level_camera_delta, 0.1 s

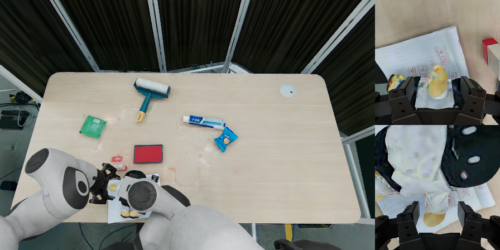R -140 859 53, -10 99 7, 32 -3 95, 50. L -271 823 73, 29 95 -11, 18 6 98, 60. Camera 905, 1 93 37, 100 -1 0

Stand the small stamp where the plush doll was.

R498495500500500500501 L498506502500500501501
